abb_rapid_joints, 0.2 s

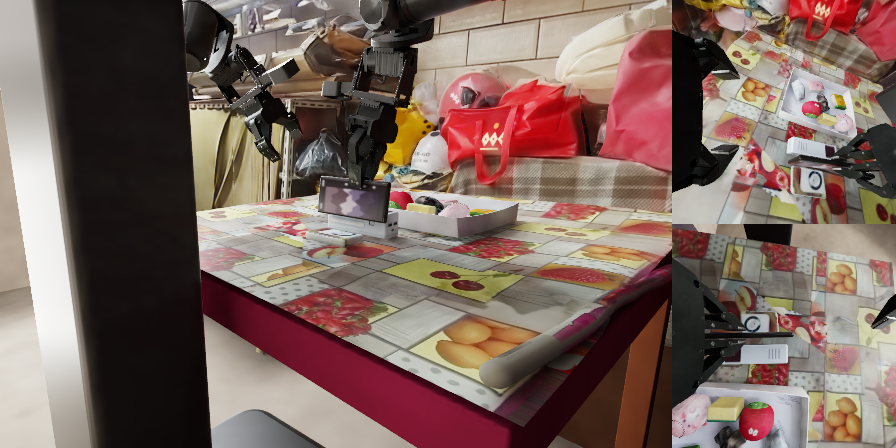R joints -52 -31 90 -115 -37 75 23, 275 -43 108, -13 17 -98, 99 -1 -13, 14. L joints 22 52 -29 -138 -26 51 -31, 315 188 151, 50 -27 -82, -86 -25 -44, 96. Camera -368 -541 203, 74 64 -21, 66 -75 0
T_ROB_R: MoveAbsJ [-52.2,-31.0,89.6,-114.8,-37.3,75.2,23.4], vmax, fine, tool0;
T_ROB_R: g_MoveTo 13.7;
T_ROB_L: MoveAbsJ [21.9,52.2,-29.1,-138.2,-25.8,51.4,-31.1], vmax, fine, tool0;
T_ROB_L: g_MoveTo 96.2;

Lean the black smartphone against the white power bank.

T_ROB_R: MoveAbsJ [-53.0,-30.7,91.1,-113.5,-38.0,73.9,22.8], vmax, fine, tool0;
T_ROB_R: g_MoveTo 0.1;
T_ROB_L: g_MoveTo 96.5;
